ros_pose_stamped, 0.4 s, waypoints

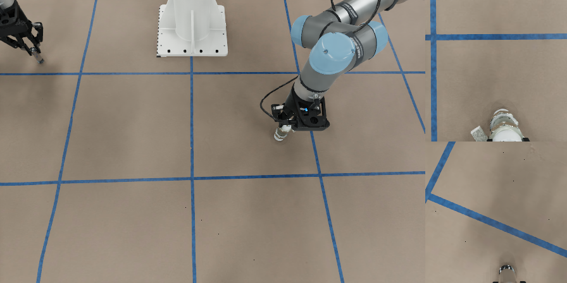R 141 -545 52, 9 0 -100, 37 -93 3, 26. L 465 282 94, 0 0 -100, -2 -100 0, 34. Camera 841 5 812, -41 6 -91, 5 100 5
right_pose: {position: {x: 0.1408, y: -0.5455, z: 0.0523}, orientation: {x: 0.980, y: 0.191, z: 0.044, w: 0.008}}
right_gripper: {position: 0.0258}
left_pose: {position: {x: 0.4646, y: 0.2820, z: 0.0939}, orientation: {x: 1.000, y: -0.008, z: -0.001, w: 0.000}}
left_gripper: {position: 0.0343}

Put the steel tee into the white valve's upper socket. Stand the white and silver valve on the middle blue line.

right_pose: {position: {x: 0.1402, y: -0.5453, z: 0.0872}, orientation: {x: 0.981, y: 0.191, z: 0.028, w: 0.005}}
right_gripper: {position: 0.0000}
left_pose: {position: {x: 0.4640, y: 0.2828, z: 0.1132}, orientation: {x: 1.000, y: -0.008, z: -0.001, w: 0.001}}
left_gripper: {position: 0.0000}
